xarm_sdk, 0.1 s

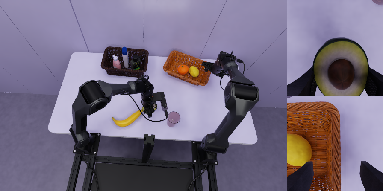R 449 -371 131, 39 -10 -92, -37 -93 -6, 62. L 206 -3 79, 1 -9 -100, -98 -21 1, 59. Camera -185 19 953, 47 1 -88, 7 -100 2
right.set_servo_cartesian([449.3, -371.3, 130.8, -176.3, -23.3, -23.1])
right.set_gripper_position(527)
left.set_servo_cartesian([205.9, -3.3, 78.8, 179.6, -5.3, -78.0])
left.set_gripper_position(503)

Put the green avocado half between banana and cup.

right.set_servo_cartesian([449.1, -371.2, 131.1, -176.3, -23.3, -23.1])
right.set_gripper_position(526)
left.set_servo_cartesian([160.5, -34.3, 53.0, 180.1, -6.0, -82.4])
left.set_gripper_position(157)
